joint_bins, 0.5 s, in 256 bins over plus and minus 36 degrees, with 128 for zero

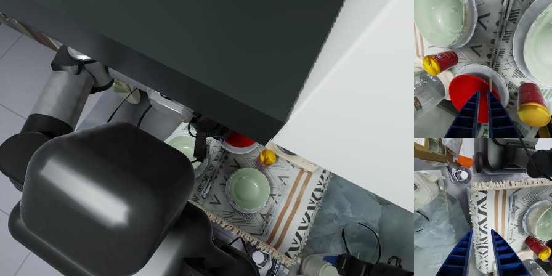R joints 61 -85 -48 -98 67 -77 -110, 155 -510 177, -5 25 -97, 2 97 25, 29. L joints -79 41 -70 -109 -107 -68 -12, 333 -48 150, 8 -34 -94, -26 90 -35, 12. Camera 89 -132 963, 26 15 -96, 50 -87 0

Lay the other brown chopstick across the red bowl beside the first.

128 128 128 128 128 128 128 75 169 151 170 114 174 135 137 30
